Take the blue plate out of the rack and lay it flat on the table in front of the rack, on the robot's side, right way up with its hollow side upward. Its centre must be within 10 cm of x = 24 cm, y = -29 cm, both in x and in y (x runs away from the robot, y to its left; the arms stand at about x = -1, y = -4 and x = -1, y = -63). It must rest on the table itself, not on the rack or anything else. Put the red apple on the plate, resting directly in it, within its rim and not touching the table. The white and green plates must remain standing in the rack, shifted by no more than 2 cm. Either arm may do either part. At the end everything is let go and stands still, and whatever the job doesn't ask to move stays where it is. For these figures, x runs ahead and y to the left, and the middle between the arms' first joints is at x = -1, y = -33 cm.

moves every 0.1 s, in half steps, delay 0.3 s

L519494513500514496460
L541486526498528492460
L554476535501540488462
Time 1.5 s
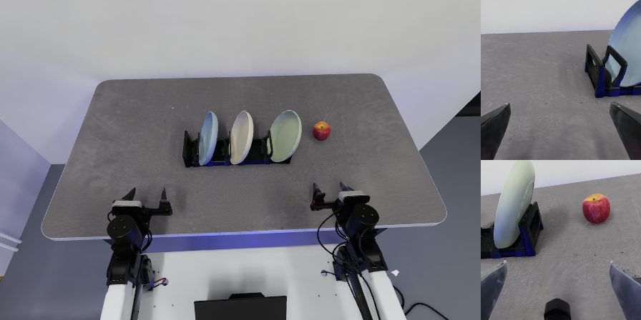C557 R572682347482524596597518513088 L434681342503524597600500497081

L558464539505542486481
L562462540507544486492
L562462540507544486500
L560464539505544486500
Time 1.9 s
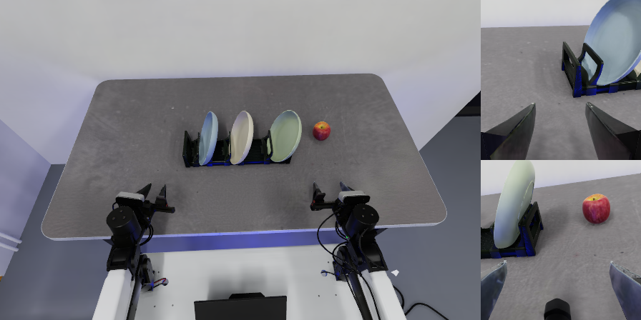C557 R572682347482524595597518513088 L442680347524527593597493477037

L558466537503542486500
L560468537503542486500
L562472538503544486500
L558478535501536488500
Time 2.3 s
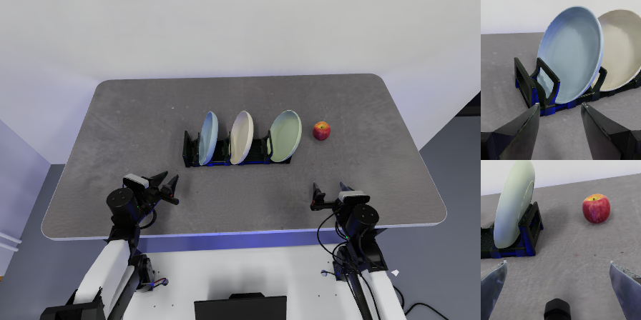C557 R572682347482524595597518513088 L455674355554522581584483449036

L548484531501528490500
L529492520500516494500
L523498517500510496500
L523500517500506498500
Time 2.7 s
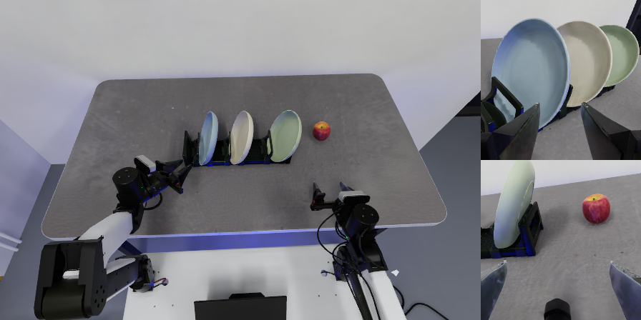C557 R572682347482524595597518513088 L464671360570518569571478433036

L513500513
L509502515
L511504517498502498500
L513504517
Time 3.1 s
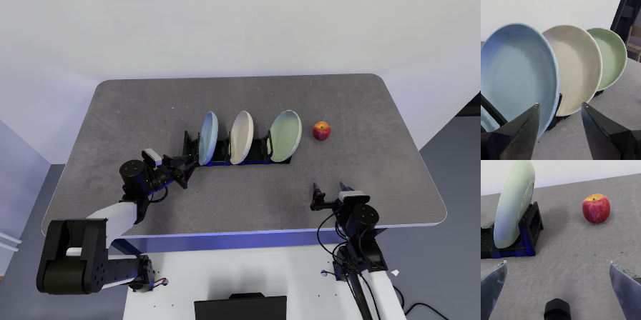C557 R572682347482524595597518513088 L468671362574517565567478429036

L507502510
L505504510
L507506512
L511506515
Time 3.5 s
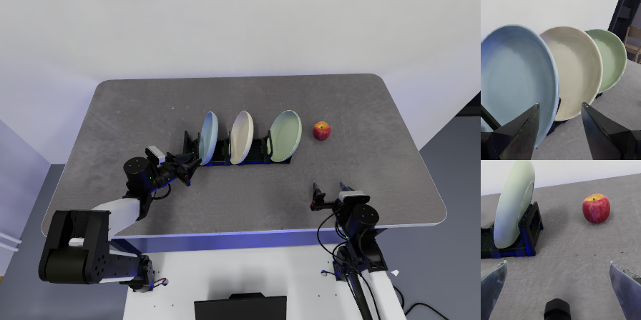C557 R572682347482524595597518513088 L471671364575516564566477428036

L509504513
L503504510
L500504506
L500504504
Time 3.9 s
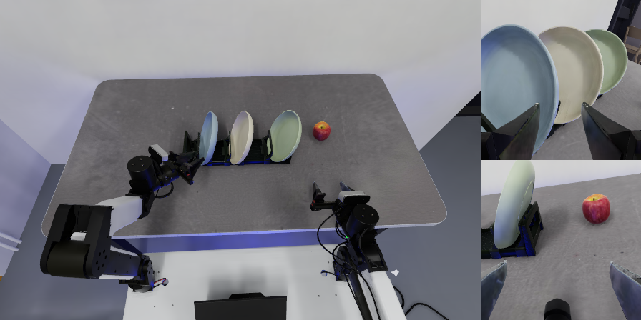C557 R572682347482524595597518513088 L472671366575516564566477428036

L500504504
L500504504
L500502504
hold
hold
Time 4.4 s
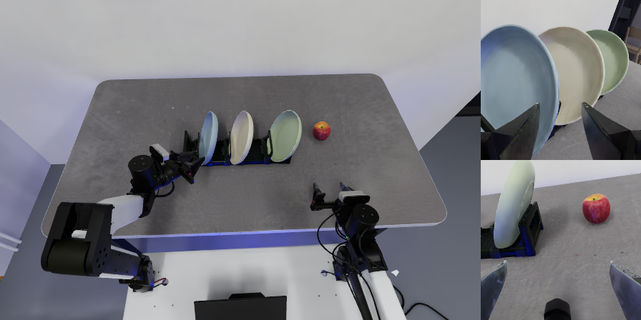C557 R572682347482524595597518513088 L472671366575516564566477429036

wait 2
L511506511
L523510521
L523508523
L519504523
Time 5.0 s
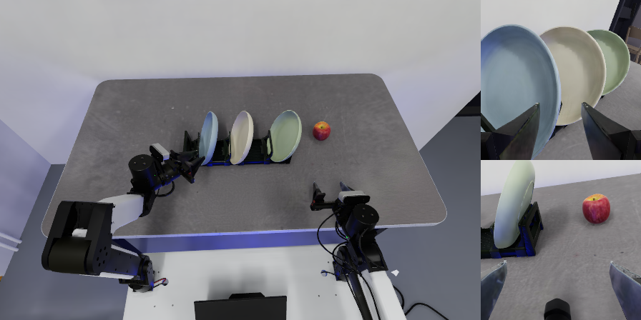C557 R572682347482524596597518513088 L473672367575517564566476429036

L511502513
L511500511
L511500513
L511502513
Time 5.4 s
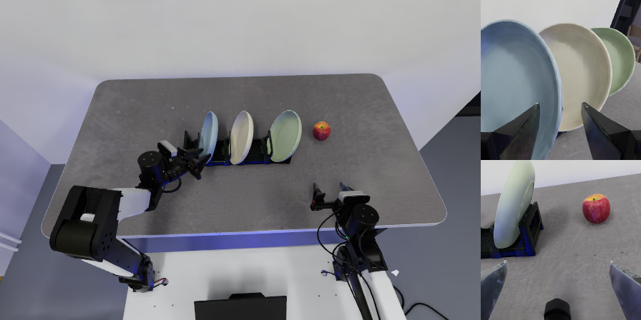C557 R572682347482524596597518513088 L478674371575517564566476429036

L506502506
L506500506
L510500509
L511502511
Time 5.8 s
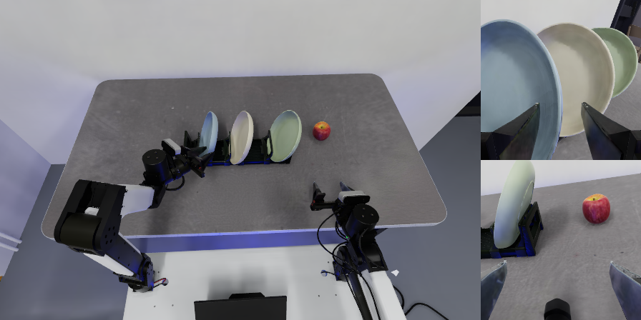C557 R572682347482524596597518513088 L479674373575517564566476429036

L509502511
L504500506500500500464
L500498502500500500464
L500500500500500500479
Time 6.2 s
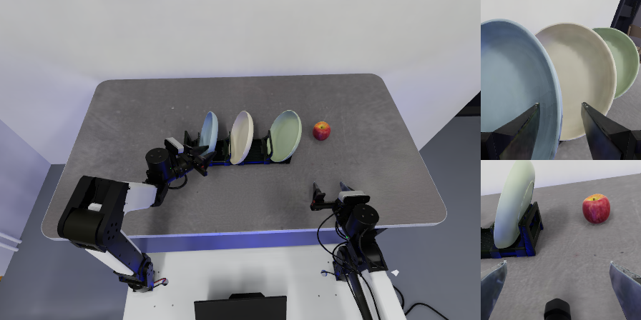C557 R572682347482524596597518513088 L481675375575517564566476429036

hold
hold
hold
hold
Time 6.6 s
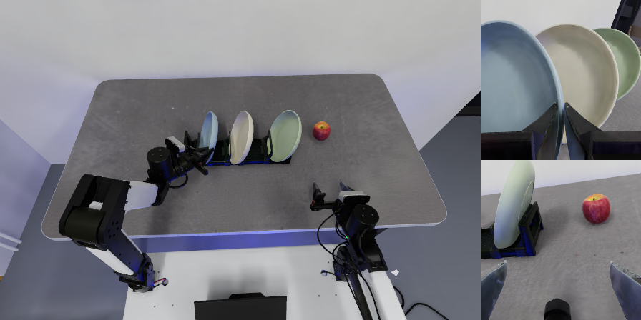C557 R572682347482524596597518513088 L482674375575517564566476429005

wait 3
L506482500
L510464499
L522428495
L533400492
L531400484
L527414476
L515452485
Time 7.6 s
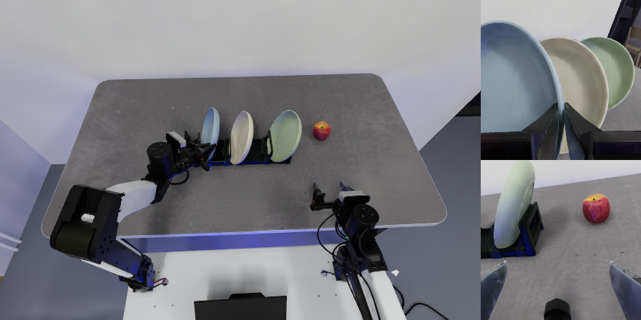C557 R572682347482524596597518513088 L485662374575516564566476429005

L504484494
hold
L500494500
L500492500
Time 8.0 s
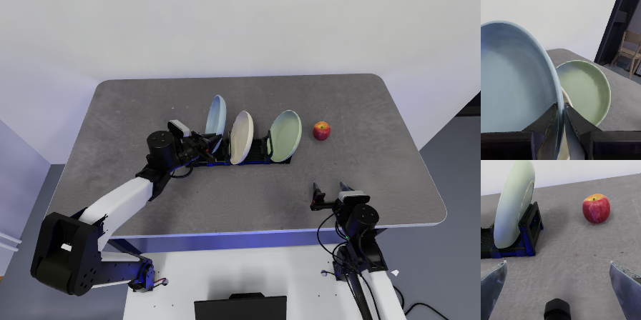C557 R572682347482524596597518513088 L489652371575518564566476429005

L502492500
L500494500
L500494502
L500494502
L500496500
L500496500
hold
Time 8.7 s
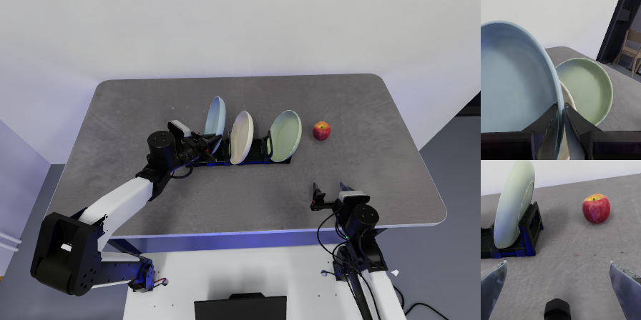C557 R572682347482524596597518513088 L489652371575518564566476429005

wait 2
L503506482504506508496
L504512462507510518496
L507528440506514528496
L508544430506516536496
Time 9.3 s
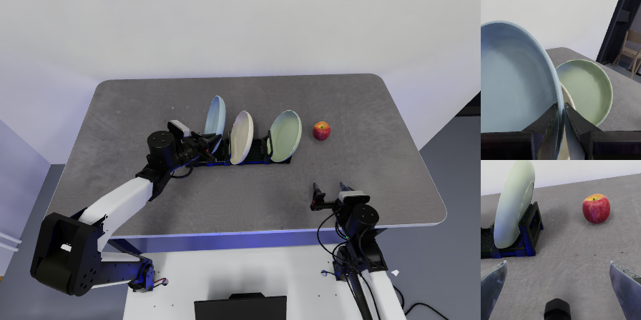C557 R572682347482524596597518513088 L489651370575518563566480428005

L504550426506518538496
L502552428508518541496
L502554428508516541496
L502554430506516540496
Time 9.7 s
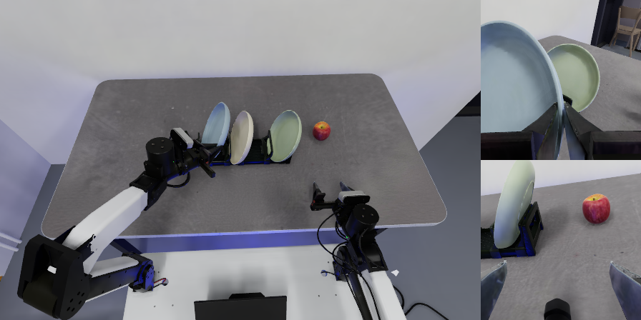C557 R572682347482524596597518513088 L490654358577527558561495421005

L498558432506516538496
L498560434506516536496
L498564436504516536496
L498562438504516536496
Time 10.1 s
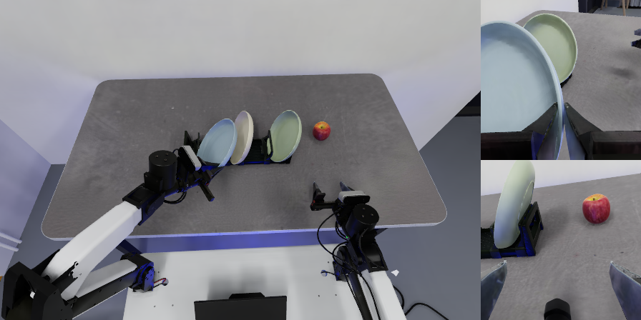C557 R572682347482524596597518513088 L491663343575542550549516414005

L496564438506516538496
L493566440506516536496
L493568444506516538496
L495568446506516538496
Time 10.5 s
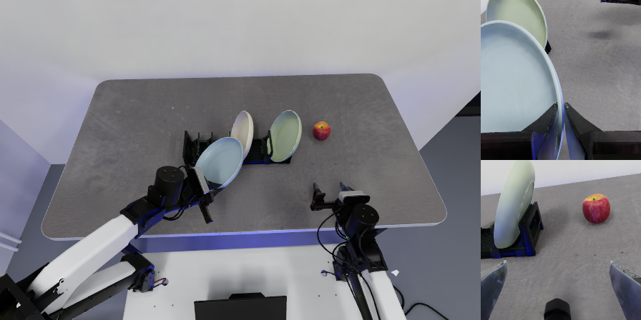C557 R572682347482524596597518513088 L491671333571554545535528411005

L496568458508516541496
L498568468510518541496
L501568486512518541496
L502566500512518541496
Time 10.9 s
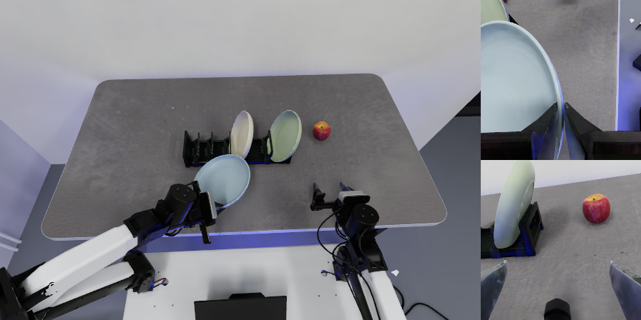C557 R572682347482524596597518513088 L491682322562567540517539410005

L502564506510514531496
L502556506509510521496
L502536504505506510496
L498530502502502506496
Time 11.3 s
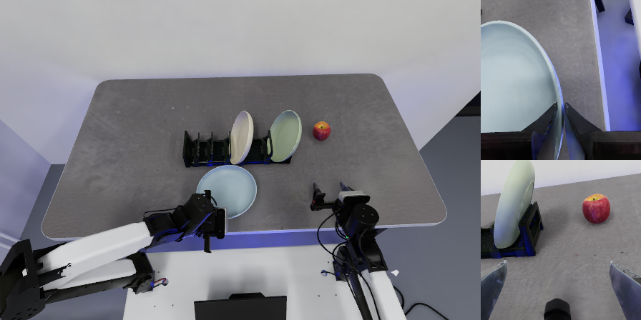C557 R572682347482524596597518513088 L492696321549579538494547412005

L496532500502502504496
L494526498
L494522498
L496522500
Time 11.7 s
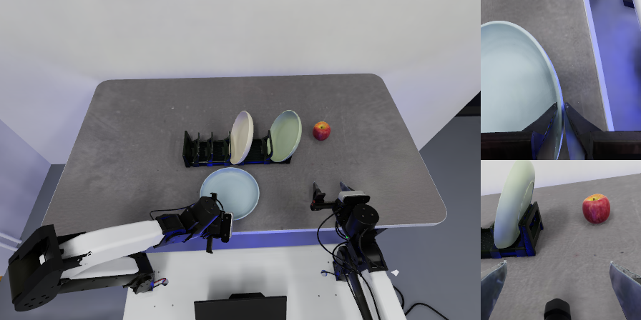C557 R572682347482524596597518513088 L493700322547579539490548413005

L494526498500500506496
L494518498
L492518498
L492522496
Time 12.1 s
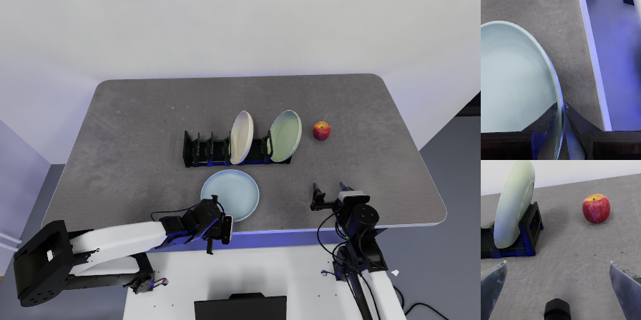C557 R572682347482524596597518513088 L493703322547579539489549413005

L492524496
L494522498
L494516498
L492512496
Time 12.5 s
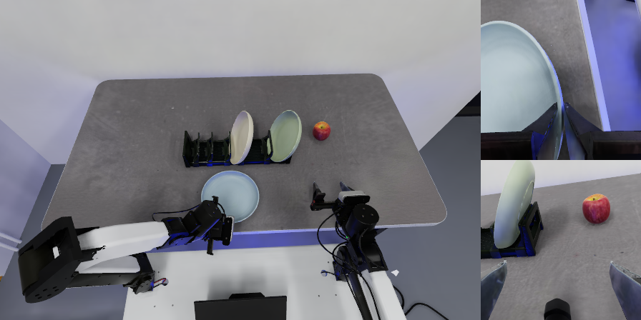C557 R572682347482524596597518513088 L493706322546580539489549413005

L492510496
L490510495
L492508496
L492510496
